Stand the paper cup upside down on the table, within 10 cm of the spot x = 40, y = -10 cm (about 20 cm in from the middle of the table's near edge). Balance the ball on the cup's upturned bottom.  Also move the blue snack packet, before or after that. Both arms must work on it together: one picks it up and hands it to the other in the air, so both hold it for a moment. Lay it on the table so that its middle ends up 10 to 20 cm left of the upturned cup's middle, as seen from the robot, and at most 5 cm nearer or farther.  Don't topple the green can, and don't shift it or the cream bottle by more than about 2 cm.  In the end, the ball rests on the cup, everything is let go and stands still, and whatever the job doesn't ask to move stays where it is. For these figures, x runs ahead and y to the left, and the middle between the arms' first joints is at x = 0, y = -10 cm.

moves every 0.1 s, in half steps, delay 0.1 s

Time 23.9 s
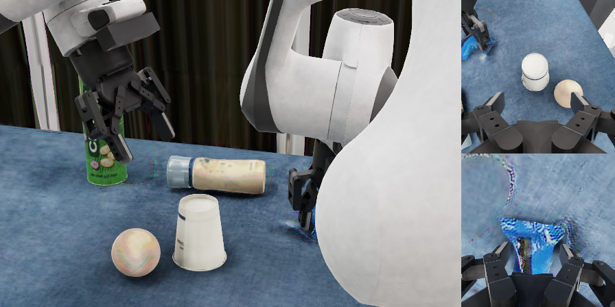C524 R536637495495598521403500475064e538494406 L473602481545585472447500415085e433476403

R500498500500500500460
R500498500500500500460
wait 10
R498470498500498500490
R495440497500494500490
R495444497
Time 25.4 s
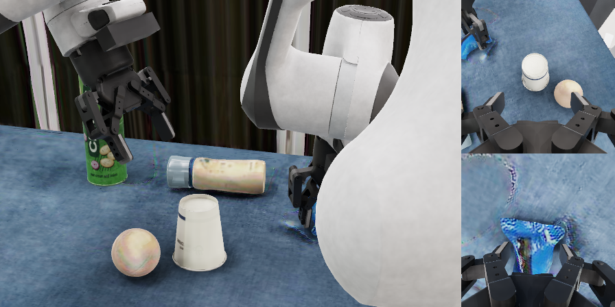C524 R536632495494598521404500473064e538492403 L473602481545585472447500415085e433476403

R479454497498490500490
R465466500500484498490
R449448501500482500490
R444448498500482502490 L493496504
R443468494500480500490 L488492509
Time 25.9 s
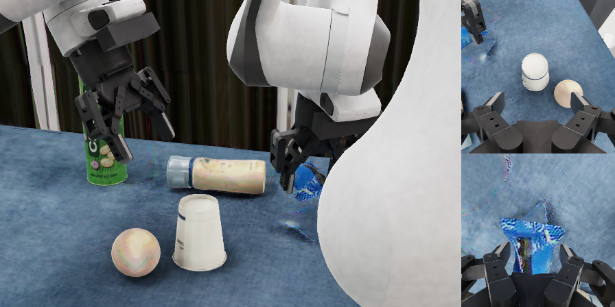C524 R526618494491598520408500460064e537486395 L473602481545585472447500415085e432476403

R434482497500478500490 L484488512
R452488499500486500490 L490490509
R456480498500488502490 L488488511497500497500
R453480492500484500490 L483486514
R429478485500480502490 L476482522497502497500
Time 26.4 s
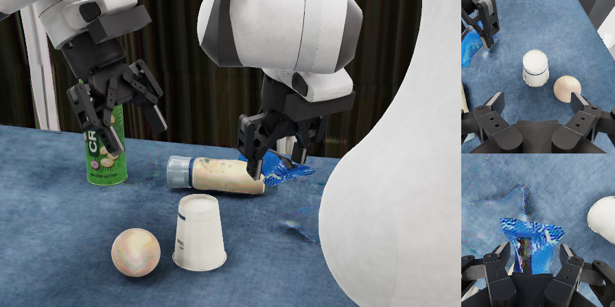C524 R513614493488598518416500446064e535484391 L469599484546584472448500415085e432477404

R449482491500488502490 L485488514
R460486489500486500490 L487486515
R453486484500478500490 L480482519497500497500
R432480479500476502490 L472476523
R431478477500476502490 L472478523497502495500
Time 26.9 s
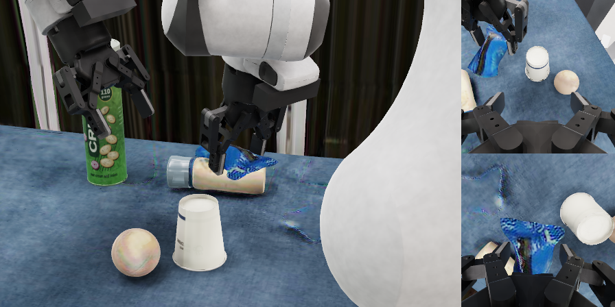C524 R497609489485597516426500432064e533482388 L464594488548582470448500415085e431477406

R444484478500478500490 L482482521
R448486479500480500490 L486486518497502497500
R455488484500484502490 L485488516
R468492487500488502490 L495500505497502497500
R475494489500490500490 L504508499
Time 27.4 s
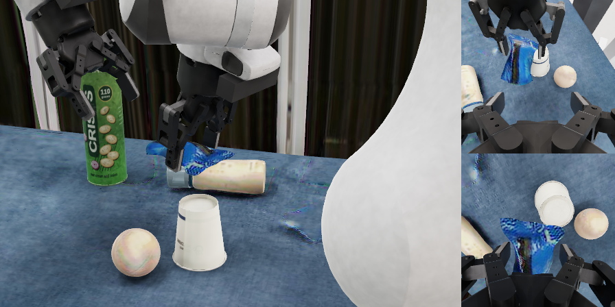C524 R485606483482597514439500421064e532481385 L460591492550581469447500415085e430478408

R475494489500492500490 L509514496
R478494493500494500490 L508510498
R485494495500496502490 L506506501
R488496494500494500490 L504506501499500496500
R487496495 L506508501
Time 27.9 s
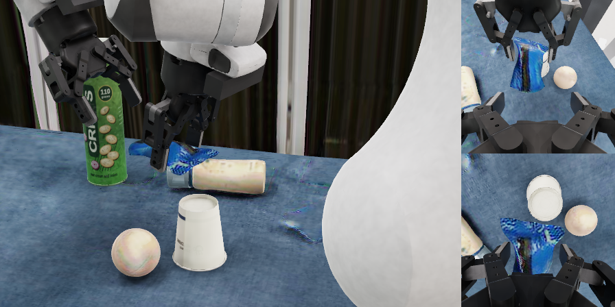C524 R480605481481597513444500417064e531480384 L461593491550580468446500416085e431479409

R484496493500496500490 L504508499
R485496495500496502490 L504506499
R491498498 L504504501
L502502502
L502502502
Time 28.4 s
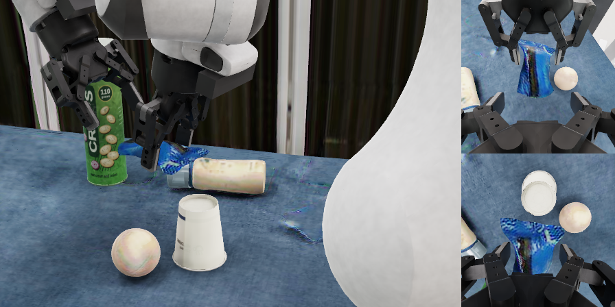C524 R478604480480597513446500416064e531480384 L462594490551580467446500416085e431479410

hold
hold
hold
hold
hold
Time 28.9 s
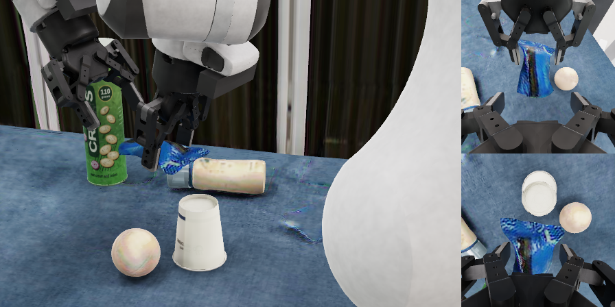C524 R478604480480597512446500416064e531480384 L462594490551580467446500416085e432479410

hold
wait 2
L513518493
L522532487
L527540486
L520530489
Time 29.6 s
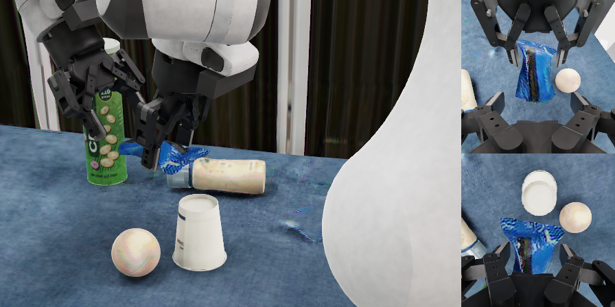C524 R478604480480597512446500416064e531480384 L466600488551580467446500416085e433480411

L513518493
L511516493
L511514493
L511514495
L507512494
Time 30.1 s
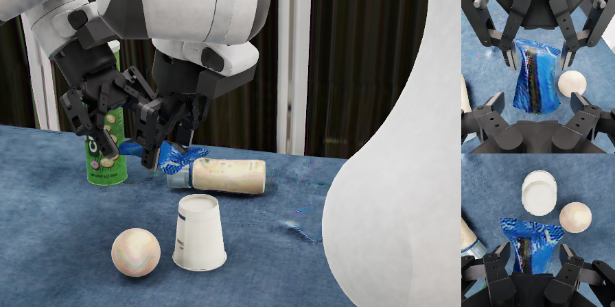C524 R478604480480597512446500416064e531480384 L469603487551580467446500416085e435481412

L507512494
L509512494
L507508496
L502504500500500500460
L498500500500500500460
